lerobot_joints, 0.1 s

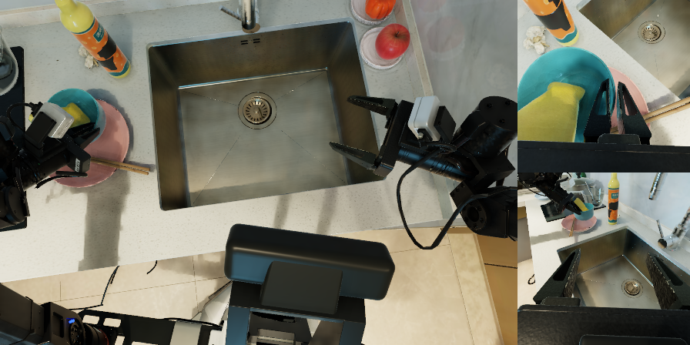R joints 19 95 -50 -47 55 -20, 384 -81 229, 26 96 -13, 96 -27 -6, 74. L joints 26 92 -27 -44 -45 34, 363 377 94, 72 -34 -61, -50 -86 -10, 6. Camera 205 33 716, 18 2 -98, 12 -99 0
{"right_j1.pos": 18.6, "right_j2.pos": 95.1, "right_j3.pos": -49.9, "right_j4.pos": -46.6, "right_j5.pos": 54.8, "right_j6.pos": -19.5, "right_grip.pos": 80, "left_j1.pos": 26.3, "left_j2.pos": 91.6, "left_j3.pos": -26.9, "left_j4.pos": -43.8, "left_j5.pos": -44.6, "left_j6.pos": 33.6, "left_grip.pos": 6}

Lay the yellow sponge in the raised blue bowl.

{"right_j1.pos": 18.6, "right_j2.pos": 95.1, "right_j3.pos": -49.9, "right_j4.pos": -46.6, "right_j5.pos": 54.8, "right_j6.pos": -19.5, "right_grip.pos": 81, "left_j1.pos": 25.3, "left_j2.pos": 95.7, "left_j3.pos": -23.2, "left_j4.pos": -52.2, "left_j5.pos": -42.4, "left_j6.pos": 30.5, "left_grip.pos": 0}
